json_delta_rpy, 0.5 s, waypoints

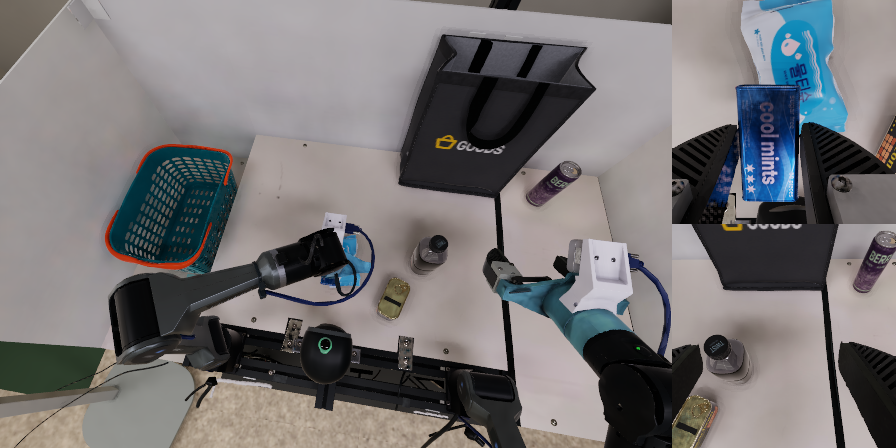R 204 -276 463, 76 4 -65, 4 -100 -2, 94. L 202 57 256, 20 -1 -98, 0 -100 1, 39. Camera 1 15 947, 41 7 -91, 16 -99 0

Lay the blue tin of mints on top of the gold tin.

{"right": {"position": {"x": 0.1, "y": -0.2, "z": 0.1}}, "left": {"position": {"x": -36.3, "y": -123.1, "z": -1.0}, "rotation": {"roll": -1.6, "pitch": -1.4, "yaw": -15.6}, "grip": 0.00}}
